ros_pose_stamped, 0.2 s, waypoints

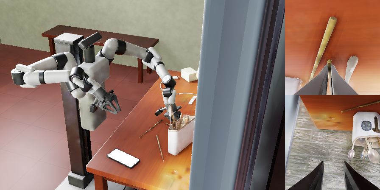R 333 -259 253, 78 -2 -63, -3 100 -7, 29. L 526 82 19, 39 -4 -92, 8 100 -1, 5. Base. Camera 1039 -1512 1133, -36 80 -49, 91 42 0
right_pose: {position: {x: 0.3332, y: -0.2590, z: 0.2529}, orientation: {x: -0.027, y: 0.902, z: -0.026, w: 0.429}}
right_gripper: {position: 0.0286}
left_pose: {position: {x: 0.5261, y: 0.0824, z: 0.0192}, orientation: {x: 0.037, y: 0.980, z: -0.012, w: 0.197}}
left_gripper: {position: 0.0049}
base: {forward: 0.0000, left: 0.0000, turn_left: 0.000}

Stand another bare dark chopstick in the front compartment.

right_pose: {position: {x: 0.3332, y: -0.2590, z: 0.2529}, orientation: {x: -0.028, y: 0.902, z: -0.026, w: 0.430}}
right_gripper: {position: 0.0289}
left_pose: {position: {x: 0.4912, y: 0.0786, z: 0.0291}, orientation: {x: 0.048, y: 0.979, z: -0.015, w: 0.196}}
left_gripper: {position: 0.0000}
base: {forward: 0.0000, left: 0.0000, turn_left: -0.001}
